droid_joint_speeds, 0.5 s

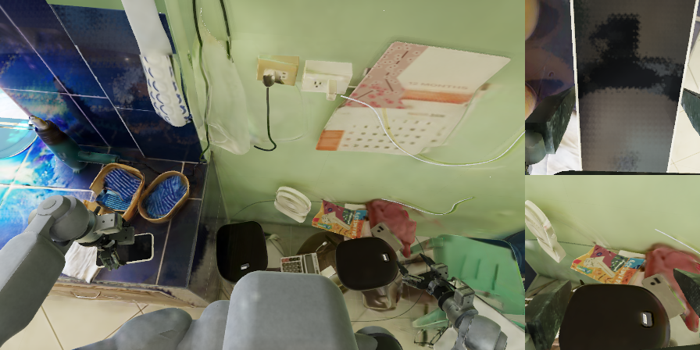R joints -109 65 87 114 22 -24 -58, 302 -468 388, 77 27 -57, 35 -94 2, 88. L joints 25 35 12 -121 -35 13 71, 227 446 507, 2 -9 -100, -97 -23 0, 83. Camera 33 41 1440, 46 1 -89, 8 -100 2

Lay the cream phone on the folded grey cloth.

[0.00, 0.00, 0.00, 0.00, 0.00, 0.00, 0.00, 0.00, 0.20, -0.04, 0.23, 0.74, 0.07, -0.74, 0.04, 0.18]
